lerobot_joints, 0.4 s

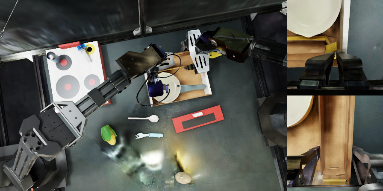R joints -45 21 15 10 45 126, 293 -141 22, 1 19 -98, 100 2 1, 50. L joints 30 44 -32 4 76 119, 290 3 48, 7 1 -100, 0 100 1, 0. Camera 131 54 767, 7 -2 -100, -19 -98 0
{"right_j1.pos": -45.4, "right_j2.pos": 21.2, "right_j3.pos": 15.0, "right_j4.pos": 9.9, "right_j5.pos": 45.1, "right_j6.pos": 126.2, "right_grip.pos": 79, "left_j1.pos": 30.2, "left_j2.pos": 44.4, "left_j3.pos": -32.3, "left_j4.pos": 3.9, "left_j5.pos": 75.8, "left_j6.pos": 118.6, "left_grip.pos": 0}

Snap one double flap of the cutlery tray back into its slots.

{"right_j1.pos": -46.0, "right_j2.pos": 22.5, "right_j3.pos": 14.9, "right_j4.pos": 9.5, "right_j5.pos": 45.1, "right_j6.pos": 126.2, "right_grip.pos": 70, "left_j1.pos": 30.1, "left_j2.pos": 43.7, "left_j3.pos": -32.0, "left_j4.pos": 3.9, "left_j5.pos": 75.6, "left_j6.pos": 118.5, "left_grip.pos": 1}
